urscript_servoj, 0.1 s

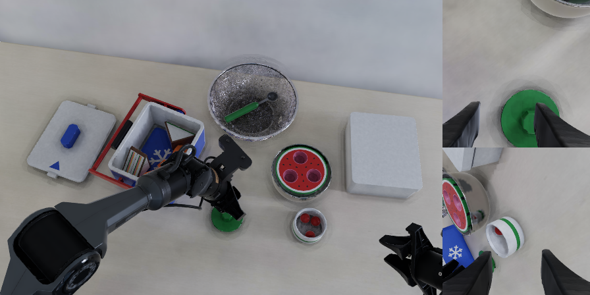R joints -26 88 -33 64 57 -33, 277 -291 112, 46 57 -68, -56 -41 -72, 40. L joints -31 109 -70 -8 32 15, 356 46 85, 28 -26 -92, -66 -76 2, 45. Camera 8 -3 963, 45 7 -89, 16 -99 0
servoj([-0.4471, 1.5438, -0.5799, 1.1235, 0.9885, -0.5681]) # right
rq_move(153) # right
servoj([-0.5366, 1.8989, -1.2269, -0.1379, 0.5650, 0.2541]) # left
rq_move(140) # left

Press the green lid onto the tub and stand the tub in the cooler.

servoj([-0.5892, 1.8921, -1.1922, -0.0401, 0.5894, 0.0958]) # left
rq_move(139) # left
